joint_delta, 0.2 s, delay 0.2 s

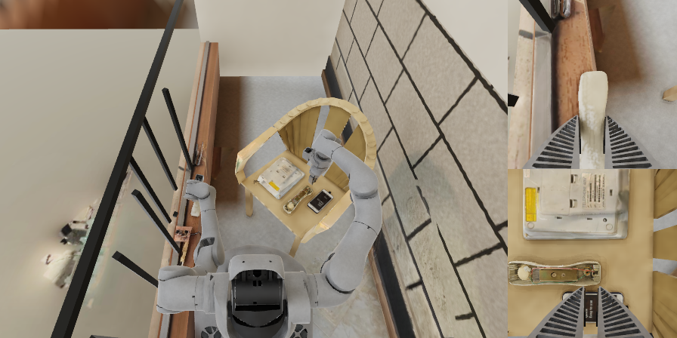R joints 49 -38 -114 -65 53 -66 48, 597 -318 174, 4 0 -100, 68 -73 2, 16. L joints 27 -15 -11 -85 84 69 -62, 597 301 28, 39 11 -91, -13 -98 -17, 34. Camera -132 14 1352, 57 -2 -82, -2 -100 1

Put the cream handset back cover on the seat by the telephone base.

R500500500500500500500501 L648503577258503421440495
